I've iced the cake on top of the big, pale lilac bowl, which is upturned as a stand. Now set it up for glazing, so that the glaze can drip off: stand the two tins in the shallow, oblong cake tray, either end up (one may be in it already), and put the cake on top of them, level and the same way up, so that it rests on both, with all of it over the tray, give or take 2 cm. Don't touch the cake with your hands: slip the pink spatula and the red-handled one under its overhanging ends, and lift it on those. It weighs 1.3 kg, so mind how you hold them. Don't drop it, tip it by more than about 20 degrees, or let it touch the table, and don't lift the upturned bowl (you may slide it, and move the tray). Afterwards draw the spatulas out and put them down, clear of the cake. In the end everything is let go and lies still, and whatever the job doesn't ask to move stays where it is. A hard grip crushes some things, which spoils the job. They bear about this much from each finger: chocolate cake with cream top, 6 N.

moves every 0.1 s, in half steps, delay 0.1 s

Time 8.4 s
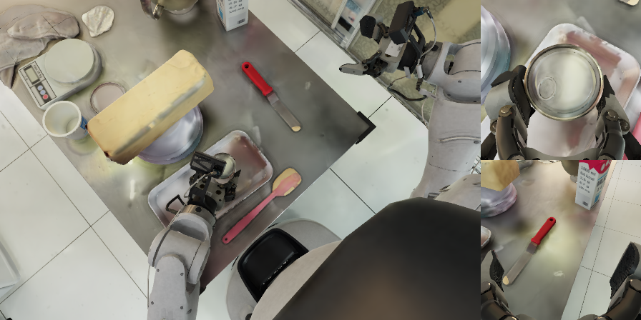C578 R554645352412525541542501591121e608669257 L486680289529554579594500466072e461664162

L499508497499500502525
L499510494497500501507
L501510496
L501510496
L498510496
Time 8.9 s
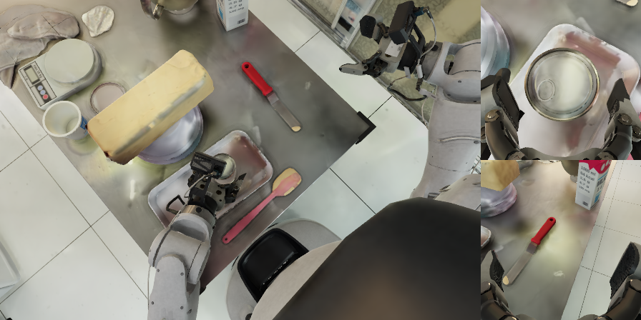C578 R554645352412525541542501591121e608669257 L486680289529553580594499466098e461664162

L497464493
L495420490
L484416473507504500500
L477448451510506499500
L476478453506504499500
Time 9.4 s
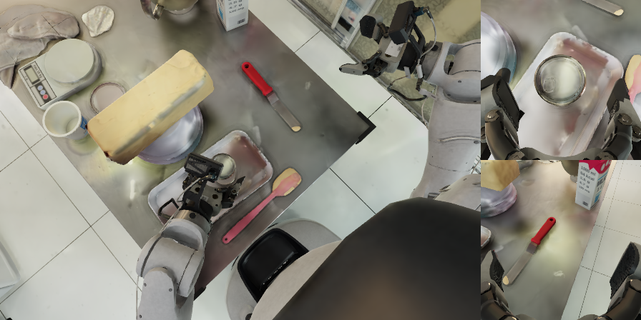C578 R554645352412525541542501591121e608669257 L485669284531553579593499464098e458662160

L480488451506504499500
L476494441507506497500
L471500431507508497500
L478502457
L479502455503504499500
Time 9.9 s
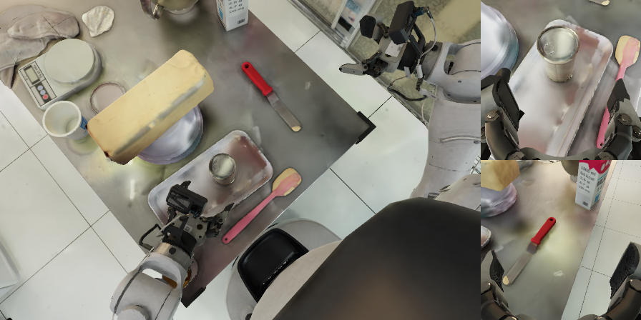C578 R554645352412525541542501591121e608669257 L480667270537548580591500458098e455655142

L480496444507508497500
L470500433505506496500
L480502458
L481502456503504499500
L480496444507508497500
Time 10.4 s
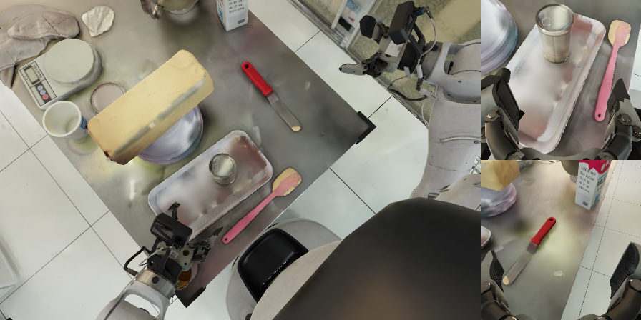C578 R554645352412525541542501591121e608669257 L475666258542543580589499453098e454646128

L469502430505506496500
L478504457
L478506457501504498500
L477498444507508497500
L468504439505504496500e500438460
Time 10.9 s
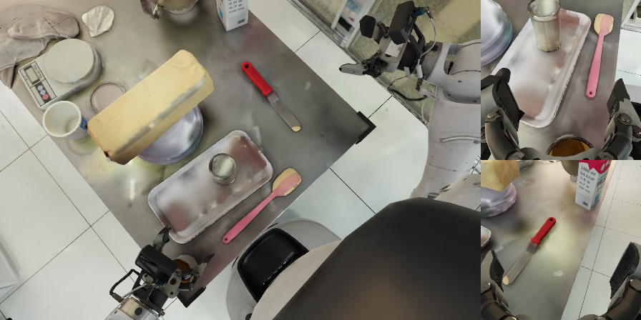C578 R554645352412525541542501591121e608669257 L470665244549537579585500447098e456635117

L480504458e487440472
L485506461500504500500
L487500465503506499500
L481500471502502497500e496468488
L485500476e488460490
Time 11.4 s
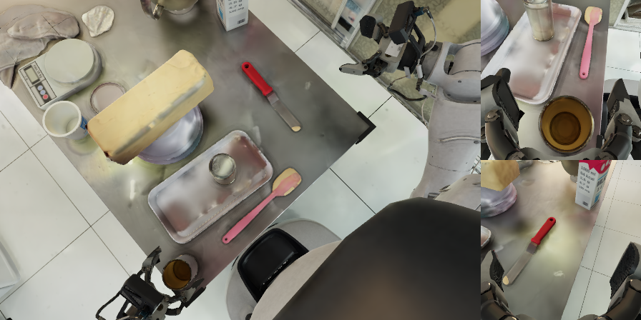C578 R554645352412525541542501591121e608669257 L466665234553534578583500444098e456625111

L489504476500502500500
L492502483
L492500487501500498500e485470497
L493498488e478460500
L495504485500504500500
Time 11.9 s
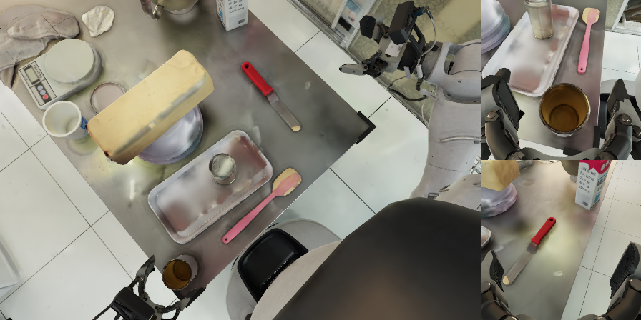C578 R554645352412525541542501591121e608669257 L464665229554532578582499443098e455618109

L494502487
L494500491e487474501
L495498497e484472502
L501504496
hold
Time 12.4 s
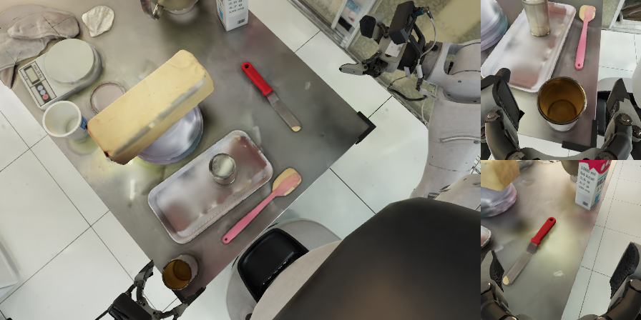C578 R554645352412525541542501591121e608669257 L463665227556532577581500442098e452613110

hold
hold
L496526499
L496556499
L499568497e445478536
L502564497e454490534
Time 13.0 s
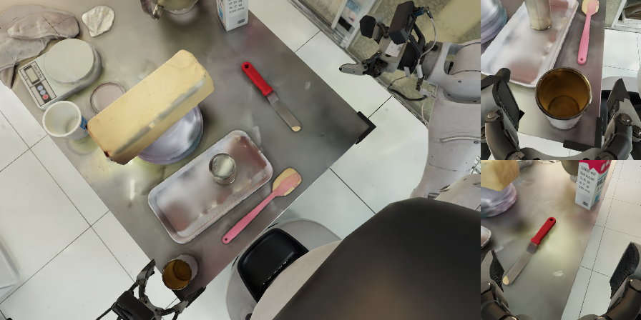C578 R554645352412525541542501591121e608669257 L462672227555531578582500442098e449613112

L503554495
L500538500
L499516504501500498460
L499504504501500498460
L499500502502500501460
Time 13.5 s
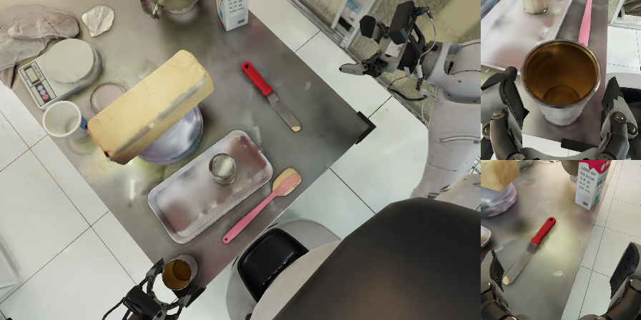C578 R554645352412525541542501591121e608669257 L463682226556531577581499442077e445616115

L500500500500500500460e494494501
L500500500500500500460
L500500500500500500460
L514460512
L526420522
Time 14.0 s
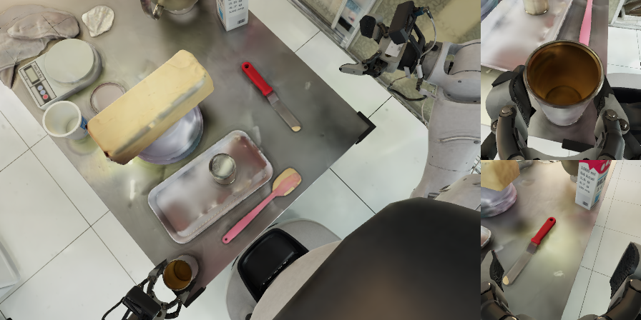C578 R554645352412525541542501591121e608669257 L463680227555531578582499442069e444615116

L532432542500498500490
L527468558498492499490e487508513
L521482559496494499490e531586485
L511470581506490499490
L507474581507492500490
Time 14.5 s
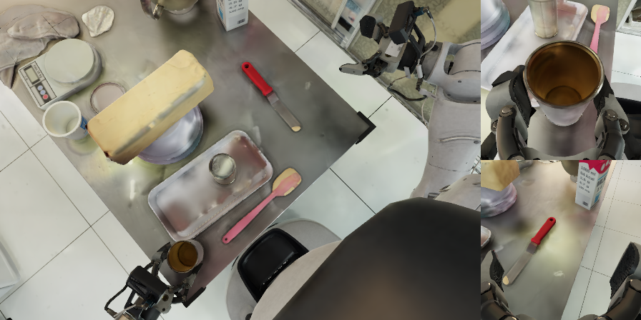C578 R554645352412525541542501591121e608669257 L467670239550534580585498448069e441613118

L508480579506492499490
L507486552
L505496551
L502508563
L503504572
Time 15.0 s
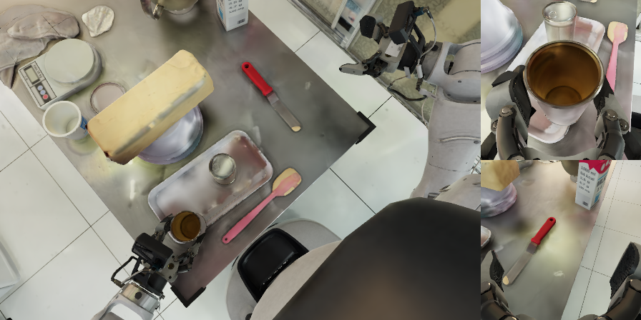C578 R554645352412525541542501591121e608669257 L468669255546532583587500451069e445633124

L502500549503502499490
L501502539
L498508539500504500490
L502508537
L499506531
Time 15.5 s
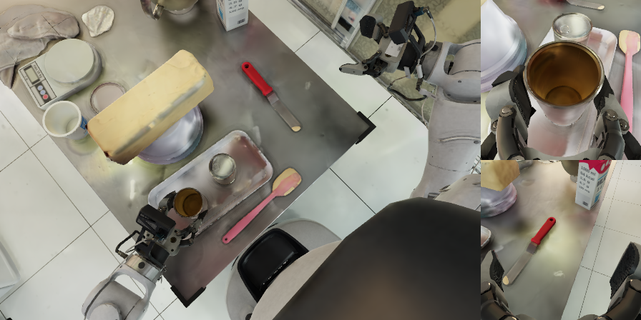C578 R554645352412525541542501591121e608669257 L469670267548531582586500449069e446644136

L501506524
L500504519500502500490
L500502514
L498502513
L501504513
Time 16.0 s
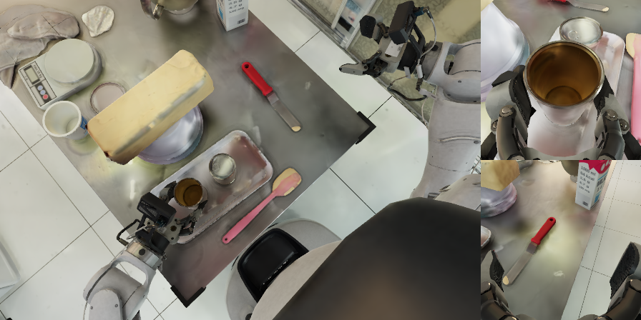C578 R554645352412525541542501591121e608669257 L469671272549531581586500449069e446648142

L501504513500502500490
L501504513
L499502509
hold
hold
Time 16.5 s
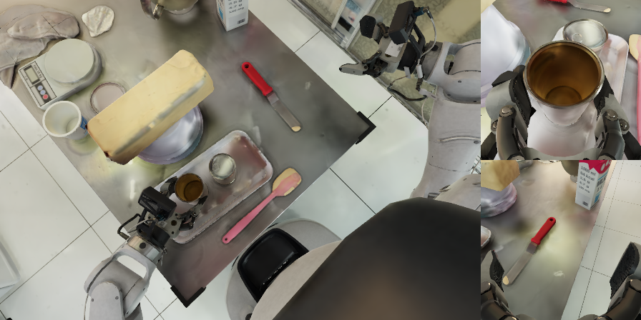C578 R554645352412525541542501591121e608668257 L469672275550531581585500448069e446650144

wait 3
L497516498
L495532497
Re532486492 L497538498
Re540482490 L501534498
R501508498 L501524498
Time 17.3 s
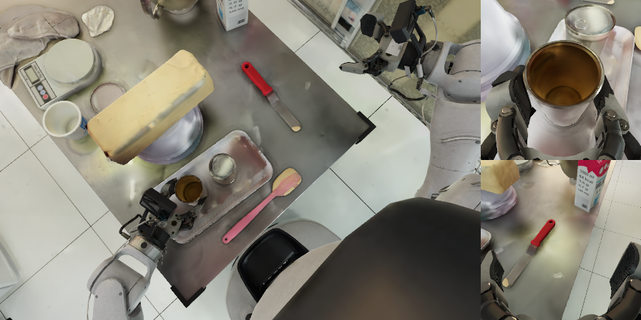C578 R554645352412524541543501590121e610668257 L468678274549531581585500448069e447650145

L503516499
L503508499498500499530e493494500
Re519490496 L503502499498500499530e491492499
Re518490495 L501500498500502500526
L503498499503502499508
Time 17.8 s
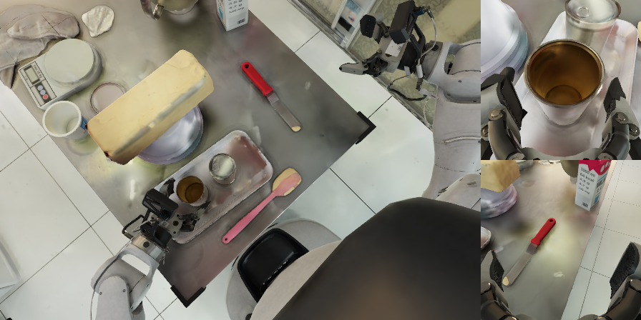C578 R554645352412525541542501591121e613666256 L468681274550532581585499448094e446650145

hold
hold
hold
R489510498498504496494 L488490475
R479522499495508490494 L476480449498498499500
